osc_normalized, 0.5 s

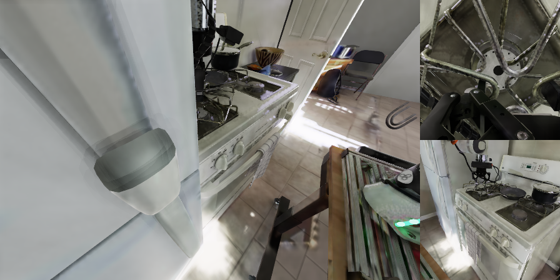R 636 111 78, -2 3 -100, -63 78 3, 68. Camera 373 435 276, 40 -60 -70, -82 -57 2

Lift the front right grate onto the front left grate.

[0.006, 0.001, -0.131, 0.006, -0.003, 0.001, 0.36]
